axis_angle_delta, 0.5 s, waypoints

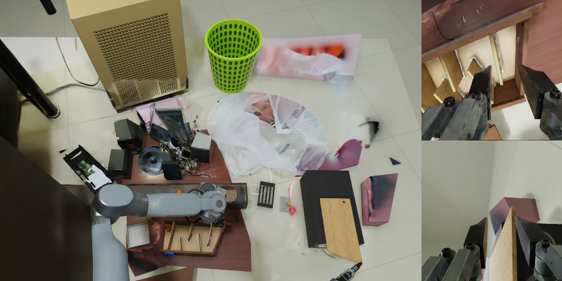R 242 -614 147, 59 -81 -8, -15 -1 -99, 31. L 395 2 183, 0 0 -100, -38 -93 0, 27. Camera 74 -16 1528, 48 3 -88, 2 -100 -2

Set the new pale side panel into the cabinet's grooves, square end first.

right position: 1.4 1.6 -1.5; rotation: 0.04 -0.95 -0.32 9.3; gripper: 3.0
left gripper: 2.8
